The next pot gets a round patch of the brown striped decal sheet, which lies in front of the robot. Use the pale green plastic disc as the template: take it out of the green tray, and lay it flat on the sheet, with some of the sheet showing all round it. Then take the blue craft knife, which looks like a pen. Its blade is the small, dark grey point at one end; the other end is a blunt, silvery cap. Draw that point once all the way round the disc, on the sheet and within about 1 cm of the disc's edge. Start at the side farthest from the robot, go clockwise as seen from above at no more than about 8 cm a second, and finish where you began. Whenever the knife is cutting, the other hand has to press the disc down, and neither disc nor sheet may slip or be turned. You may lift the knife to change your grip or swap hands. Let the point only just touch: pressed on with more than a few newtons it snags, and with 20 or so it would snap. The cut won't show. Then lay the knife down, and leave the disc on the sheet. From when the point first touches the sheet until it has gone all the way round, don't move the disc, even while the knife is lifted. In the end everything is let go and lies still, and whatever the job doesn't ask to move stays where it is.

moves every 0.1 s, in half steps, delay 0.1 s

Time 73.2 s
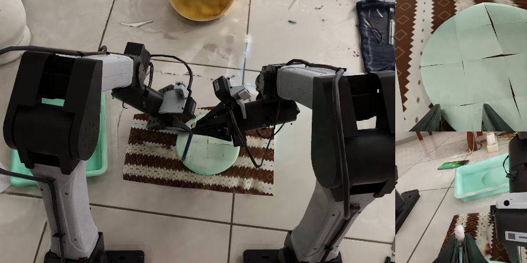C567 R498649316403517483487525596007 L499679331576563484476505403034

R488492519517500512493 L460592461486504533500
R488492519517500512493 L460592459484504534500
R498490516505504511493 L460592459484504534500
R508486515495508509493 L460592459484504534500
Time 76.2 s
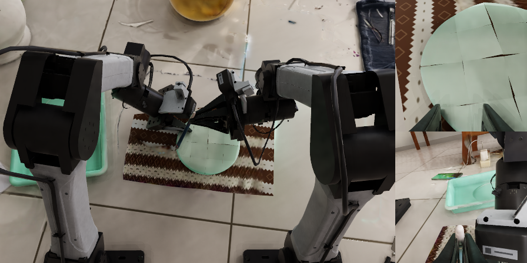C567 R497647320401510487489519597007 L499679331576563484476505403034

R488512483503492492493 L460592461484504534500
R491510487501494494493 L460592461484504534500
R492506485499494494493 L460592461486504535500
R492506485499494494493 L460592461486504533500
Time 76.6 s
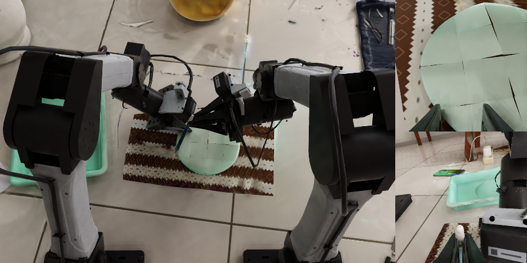C567 R497648319402512485487518598007 L499679331576563484476505403034

R491506487498494496493 L460592459484504534500
R495504489 L460592459484504534500
R499502494 L460592461484504534500
L460592461484504534500
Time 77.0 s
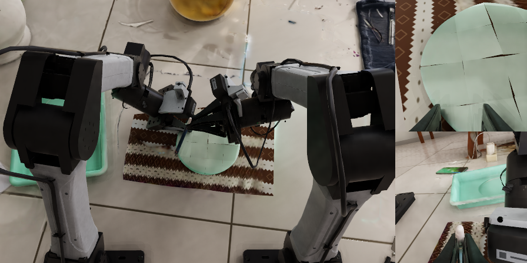C567 R496648317402513483485519597007 L499679331576563484476505403034

L460592461484504534500
L460592461486504533500
L460592461486504533500
L460592459484504534500
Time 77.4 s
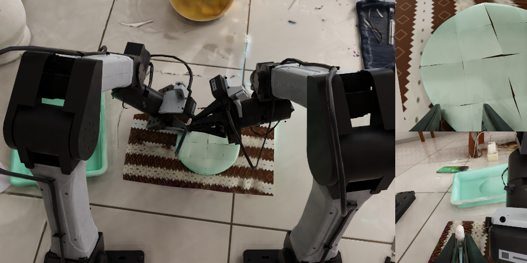C567 R496649317403514482485518597007 L499679331576563484476505403034

L460592459484504534500
L460592461484504534500
L460592459484504534500
R500502500500500498493 L460592461484504534500
R500504498500500496493 L460592461484504534500
R500504498 L460592461486504535500
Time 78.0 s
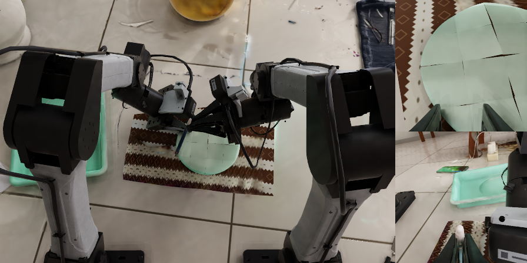C567 R496649317403514482485518597007 L499679331576563484476505403034

R500502496 L460592461486504533500
R501502494 L460592459484504534500
R501502494 L460592459484504534500
R501502492 L460592459484504534500
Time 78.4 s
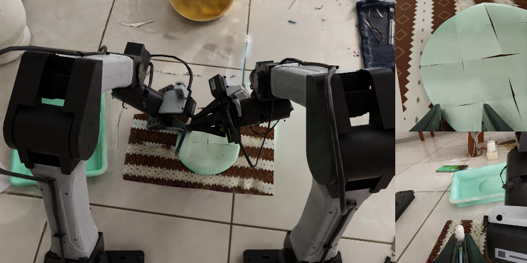C567 R496649318403515482485519597007 L499679331576563484476505403034

R501500492 L460592461484504534500
R501500494 L460592461484504534500
R500502496 L460592461486504535500
L460592461486504533500
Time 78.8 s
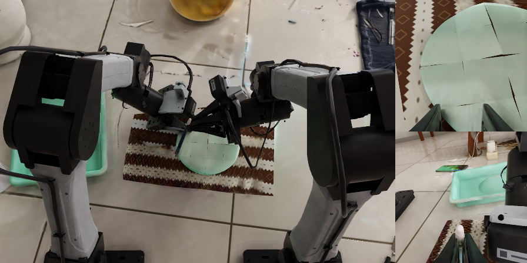C567 R496649317403515482485518597007 L499679331576563484476505403034

L460592459484504534500
L460592459484504534500
L460592459484504534500
L460592459484504534500
R502504498500498496493 L460592461484504534500
R502504498 L460592459484504534500
R502504500 L460592461484504534500
R502504502 L460592461484504534500
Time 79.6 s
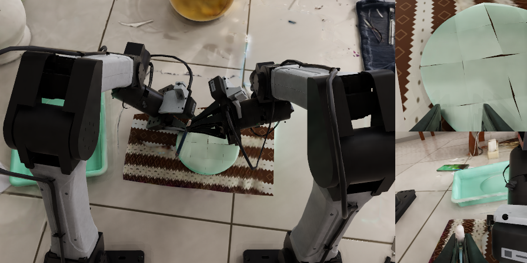C567 R496649317403515482485519597007 L499679331576563484476505403034

R502504504 L460592461486504533500
R500502504 L460592461486504533500
R500502504 L460592459484504534500
R500502504 L460592459484504534500
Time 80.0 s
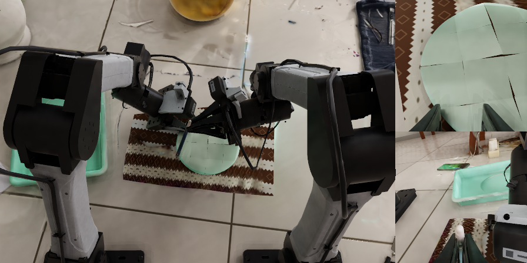C567 R496649316403516481485519597007 L499679331576563484476505403034

R500502504 L460592461484504534500
R500502504 L460592461484504534500
R502502504 L460592461484504534500
L460592461486504533500
L460592461486504533500
L460592459484504534500
L460592459484504534500
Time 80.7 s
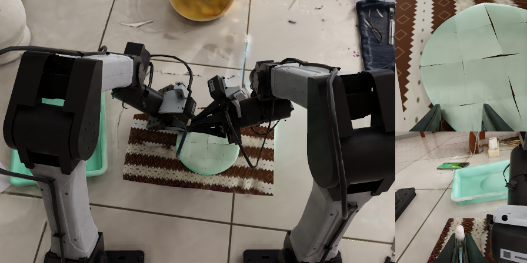C567 R496649317403517481484519597007 L499679331576563484476505403034

L460592459484504534500
L460592459484504534500
L460592459484504534500
L460592461484504534500
R498496500500502504493 L460592461484504534500
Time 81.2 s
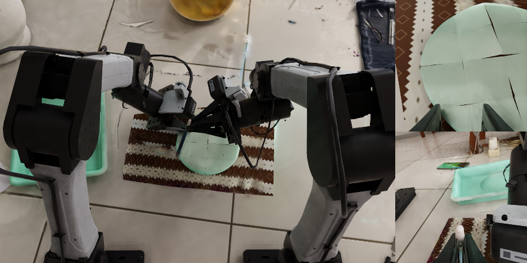C567 R496649317403517481484518597007 L499679331576563484476505403034

R498490502499504508493 L460592461486504533500
R500484502495506511493 L460592461486504533500
R504478502490508513493 L460592459484504534500
R508478501486508513493 L460592459484504534500
R512476501484510512493 L460592459484504534500
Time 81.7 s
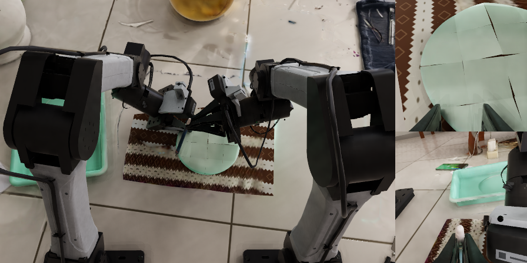C567 R496649317403516482485518597007 L499679331576563484476505403034

R511478505488510513493 L460592459484504534500
R507476509492510513493 L460592459484504534500
R503476506492508513493 L460592461484504534500
R501476506492508513493 L460592461484504534500
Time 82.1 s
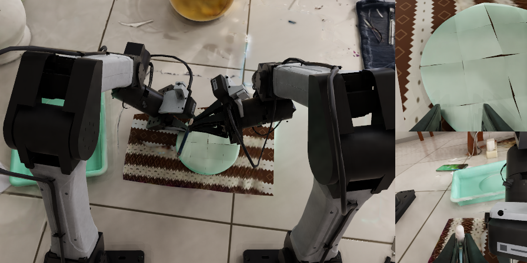C567 R497649317403515483486521597007 L499679331576563484476505403034

R501476506492508513493 L460592461486504533500
R502476504492508513493 L460592461486504533500
R502478502493506511493 L460592459484504534500
R502480502495504509493 L460592459484504534500
R502484502499504506493 L460592459484504534500
